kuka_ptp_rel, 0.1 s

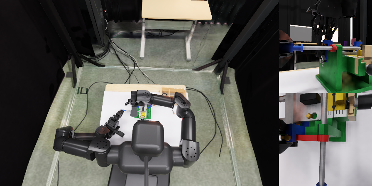R joints -78 -11 92 -87 27 -9 82, 444 77 128, 26 0 -97, 3 100 0, 9. L joints -58 77 -125 -132 -26 36 47, 366 189 116, 85 -52 0, 0 0 -100, 18. Camera -88 36 1337, 46 1 -89, 3 -100 1

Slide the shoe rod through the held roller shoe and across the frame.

R: GRIP(0.0)
L: PTP_REL {A1 0.05, A2 -0.26, A3 0.01, A4 -0.11, A5 0.05, A6 0.35, A7 -0.05}
L: GRIP(0.0)
